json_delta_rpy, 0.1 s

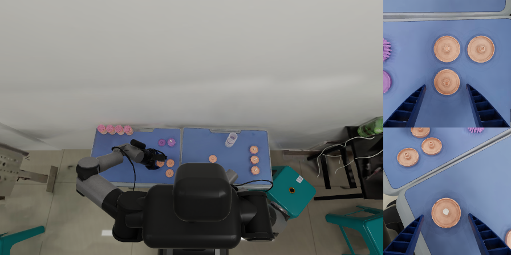R 219 -33 49, 31 52 -79, 85 -52 -1, 72. L 290 217 49, 0 -37 -93, -100 0 0, 65. Camera 19 -4 1364, 36 0 -93, -1 -100 -1

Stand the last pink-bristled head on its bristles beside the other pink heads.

{"right": {"position": {"x": 1.4, "y": 2.5, "z": -3.8}, "grip": 0.71}}
